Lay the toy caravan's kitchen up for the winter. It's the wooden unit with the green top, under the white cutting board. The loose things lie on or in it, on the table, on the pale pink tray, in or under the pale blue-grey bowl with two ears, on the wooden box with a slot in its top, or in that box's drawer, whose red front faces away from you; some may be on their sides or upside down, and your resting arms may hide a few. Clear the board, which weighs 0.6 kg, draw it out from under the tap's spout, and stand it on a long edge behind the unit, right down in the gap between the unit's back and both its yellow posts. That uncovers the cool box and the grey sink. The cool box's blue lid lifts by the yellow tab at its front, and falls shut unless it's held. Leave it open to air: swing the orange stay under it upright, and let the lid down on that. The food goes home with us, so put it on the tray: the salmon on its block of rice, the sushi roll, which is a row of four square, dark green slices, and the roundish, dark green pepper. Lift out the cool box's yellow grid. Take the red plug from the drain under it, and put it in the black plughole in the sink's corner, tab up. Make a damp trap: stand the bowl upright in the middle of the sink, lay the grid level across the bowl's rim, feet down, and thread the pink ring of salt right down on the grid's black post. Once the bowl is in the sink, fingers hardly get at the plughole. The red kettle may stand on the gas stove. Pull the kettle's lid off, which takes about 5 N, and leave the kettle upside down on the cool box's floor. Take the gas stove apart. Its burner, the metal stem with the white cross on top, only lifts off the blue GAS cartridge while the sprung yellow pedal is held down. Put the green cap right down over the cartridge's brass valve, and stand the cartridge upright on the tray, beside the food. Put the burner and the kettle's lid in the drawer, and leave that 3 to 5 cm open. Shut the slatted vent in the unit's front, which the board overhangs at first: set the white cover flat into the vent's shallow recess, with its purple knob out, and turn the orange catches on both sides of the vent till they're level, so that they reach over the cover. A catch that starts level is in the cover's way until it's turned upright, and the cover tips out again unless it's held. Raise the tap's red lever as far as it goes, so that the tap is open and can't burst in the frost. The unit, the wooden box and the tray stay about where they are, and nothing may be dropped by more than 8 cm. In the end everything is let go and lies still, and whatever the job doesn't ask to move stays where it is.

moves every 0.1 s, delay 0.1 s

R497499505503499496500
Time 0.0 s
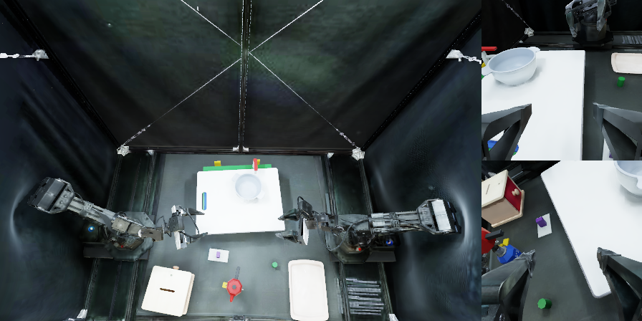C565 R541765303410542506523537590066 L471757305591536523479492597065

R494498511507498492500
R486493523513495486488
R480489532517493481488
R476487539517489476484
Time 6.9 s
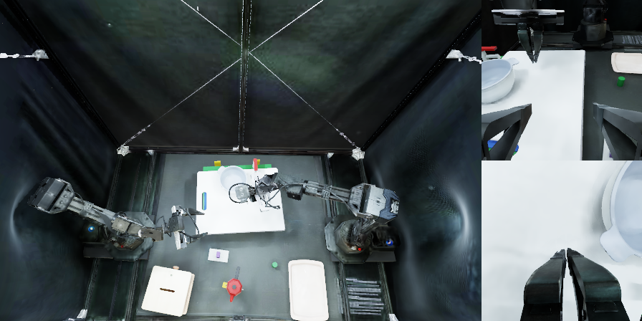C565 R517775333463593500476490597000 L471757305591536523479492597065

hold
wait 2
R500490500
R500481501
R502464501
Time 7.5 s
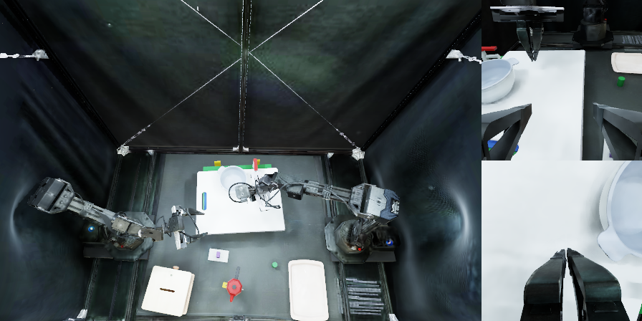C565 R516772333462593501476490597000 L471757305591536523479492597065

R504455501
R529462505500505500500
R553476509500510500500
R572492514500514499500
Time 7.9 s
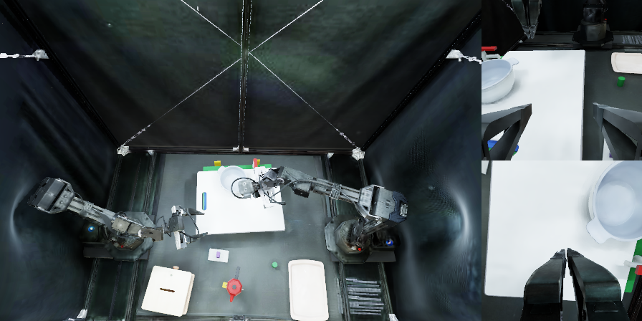C565 R521758332461592502479489597000 L471757305591536523479492597065

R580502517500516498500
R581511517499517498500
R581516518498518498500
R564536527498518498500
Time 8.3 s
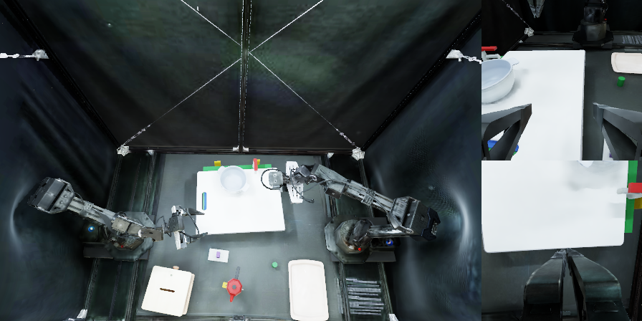C565 R547756338461592510497488599000 L471757305591536523479492597065

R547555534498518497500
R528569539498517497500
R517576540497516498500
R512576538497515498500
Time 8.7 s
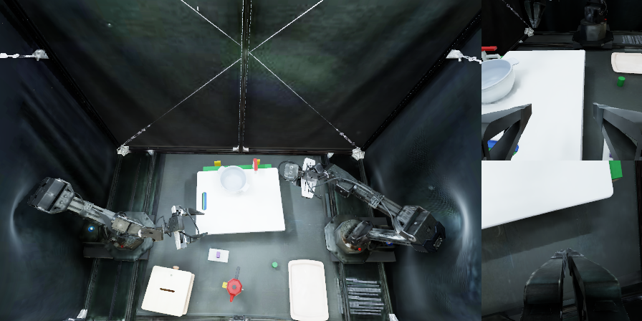C565 R562771350464592518518488598000 L471757305591536523479492597065

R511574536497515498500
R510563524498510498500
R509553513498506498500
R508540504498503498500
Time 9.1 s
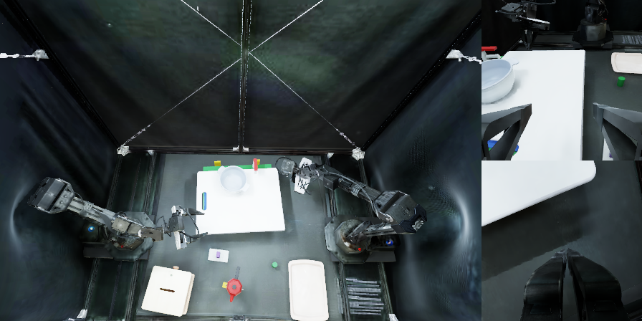C565 R563793362467591523533488594000 L471757305591536523479492597065

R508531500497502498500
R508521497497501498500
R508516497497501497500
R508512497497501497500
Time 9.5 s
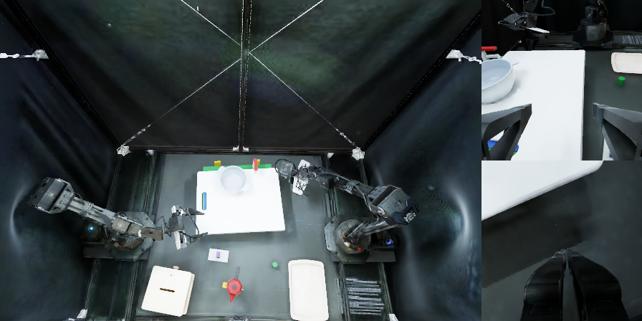C565 R563798363467591523533488594000 L471757305591536523479492597065

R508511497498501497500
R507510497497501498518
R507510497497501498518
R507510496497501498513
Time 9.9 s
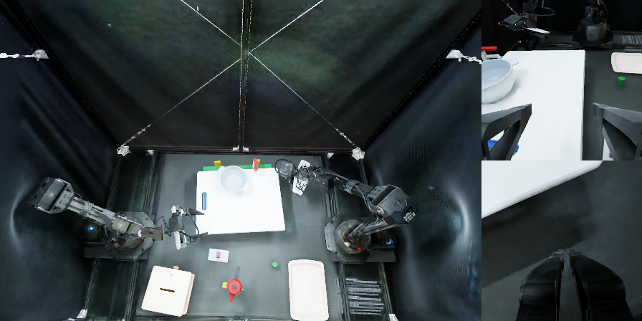C565 R563799363467592523534488593016 L471757305591536523479492597065

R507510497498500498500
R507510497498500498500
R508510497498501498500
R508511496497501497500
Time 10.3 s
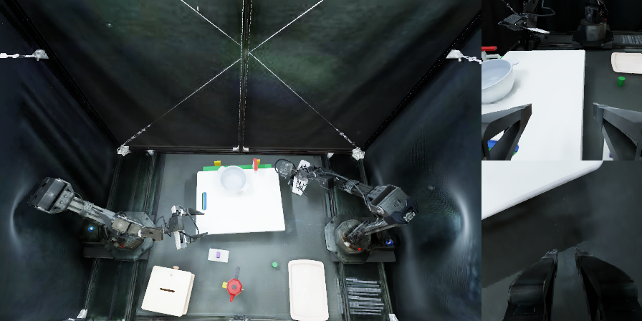C565 R563798363467591523533488594017 L471757305591536523479492597065

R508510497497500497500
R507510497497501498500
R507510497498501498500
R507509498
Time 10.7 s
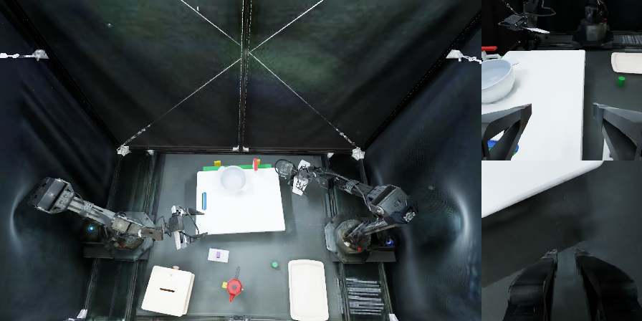C565 R563799363467592523533488594017 L471757305591536523479492597065

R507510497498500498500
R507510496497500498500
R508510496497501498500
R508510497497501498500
